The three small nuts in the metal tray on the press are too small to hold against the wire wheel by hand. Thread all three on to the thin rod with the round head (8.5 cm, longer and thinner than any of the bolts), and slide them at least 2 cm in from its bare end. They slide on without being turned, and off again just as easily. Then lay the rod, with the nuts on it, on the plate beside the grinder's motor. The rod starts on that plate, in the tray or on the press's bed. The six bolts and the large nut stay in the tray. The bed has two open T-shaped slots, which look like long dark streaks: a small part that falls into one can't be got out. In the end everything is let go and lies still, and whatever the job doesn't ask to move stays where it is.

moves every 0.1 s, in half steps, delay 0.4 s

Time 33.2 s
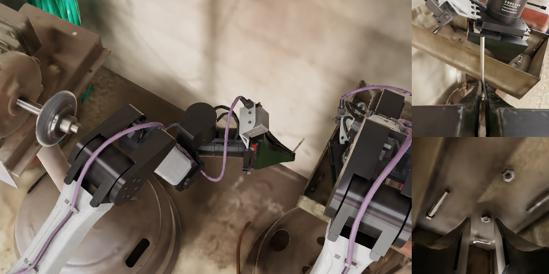C563 R568746338499599515600500504030 L543730352600498496496489401003

R506504509
R506504509
R506504509
R506504509
R506504509
R503494504
R500486500502500500500
R503484506504500497500
R506482509
R507478515506500497500
R509476519508500497500
R513474524509500496500
R513474524509500496500
R513474524509500496500
R512474522509500496500
R512474522509500496500
R510476523508500497500
R509478519508500497500
R506482511
R502486502
R502490500
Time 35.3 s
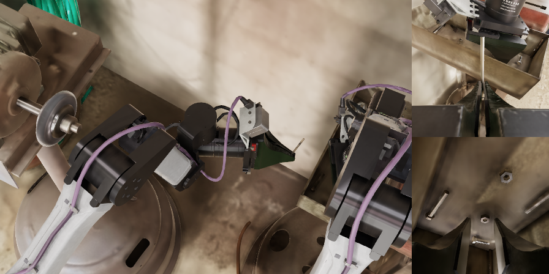C563 R569745340500599516600499504030 L543730352600498496496489401003

R500496498
R497502496
R497504494
R499504494
R499504494
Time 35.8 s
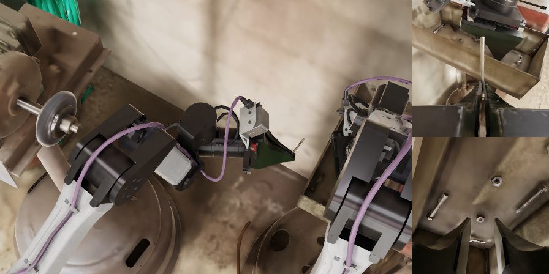C563 R570742342501598519600498504030 L543730352600498496496489401003

R497504496
R497502496
R497504496
R499502496
R497502496
R499502496
R497502496
R500502498
R498502498
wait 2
R499508496
R497512492496500503500
R496516491494500503500
R496520491494500503500
R494524491492500503500
R494528489492500503500
R494528489492500503500
R496528489492500503500
R494528489492500503500
R494528489492500503500
R494528489492500503500
R494528489492500503500
R494524489492500503500
R497514494
R500504500
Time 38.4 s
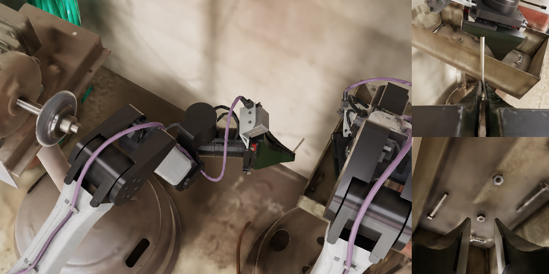C563 R570743341501598518600498504030 L543731352600498496496489401003

hold
hold
R500504502500500500470
R500504502500500500470
R500504502500500502485
R500502502500500502491
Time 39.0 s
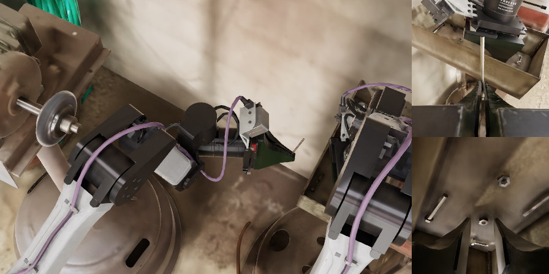C563 R569746340500599515600500504030 L543731352600498496496489401003

R500502502500500502491
R498502502500500502491
R491462506503502504491
R484420511507504505491
R467386522516512509491
R454352539529520515491
R439336556542522517491
R447374546533516514491
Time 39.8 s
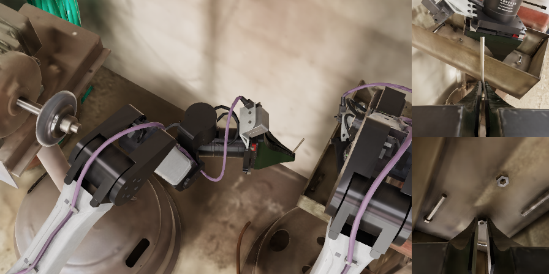C563 R569746339499599514600500504011 L543731352600498496496489401003

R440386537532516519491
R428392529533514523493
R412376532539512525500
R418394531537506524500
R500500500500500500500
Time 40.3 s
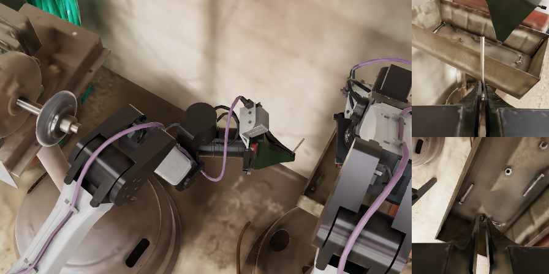C563 R562725345496595530600506494000 L543731352600498496496489401003

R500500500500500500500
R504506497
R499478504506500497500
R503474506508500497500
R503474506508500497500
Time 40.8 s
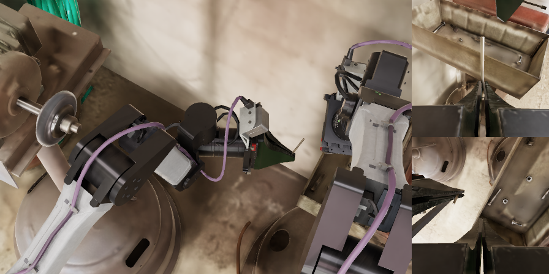C563 R554717348490591539599514492000 L543731352600498496496489401003

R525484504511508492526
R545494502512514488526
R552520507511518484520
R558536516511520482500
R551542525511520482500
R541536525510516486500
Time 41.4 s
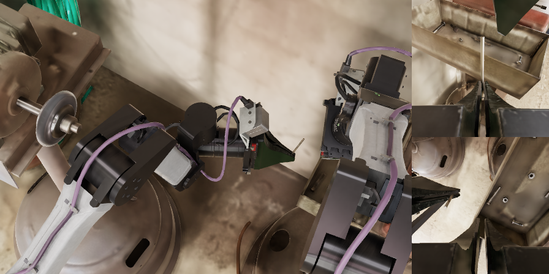C563 R554719347491592539599514490026 L543731352600498496496489401003

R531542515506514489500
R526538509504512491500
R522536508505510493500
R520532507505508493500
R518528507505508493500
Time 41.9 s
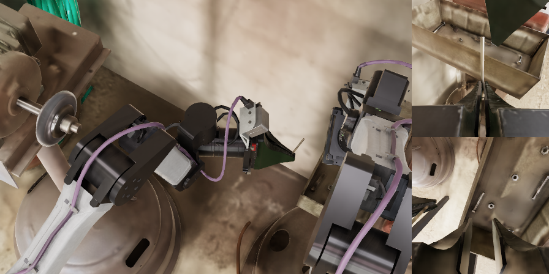C563 R561726347500591541598507483026 L543731352600498496496489401003

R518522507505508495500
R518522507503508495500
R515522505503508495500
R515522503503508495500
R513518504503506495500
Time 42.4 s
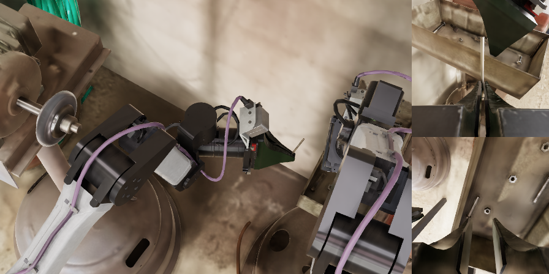C563 R562732346503591540598506481026 L543731352600498496496489401003

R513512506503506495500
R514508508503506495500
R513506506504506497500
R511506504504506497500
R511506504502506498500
